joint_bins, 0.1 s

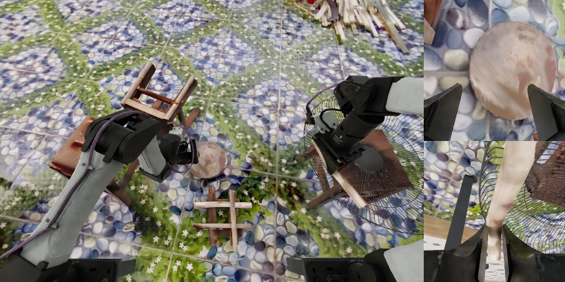R joints -3 106 61 -50 1 -26, 255 -340 366, -8 -1 -100, 40 -92 -2, 18. L joints -25 169 72 57 -1 -23, 422 100 99, 69 -31 -65, -15 -94 29, 86. Camera 67 1 875, 47 0 -88, 0 -100 0

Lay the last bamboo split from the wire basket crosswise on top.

137 126 123 132 127 139 0 128 128 128 128 128 128 255
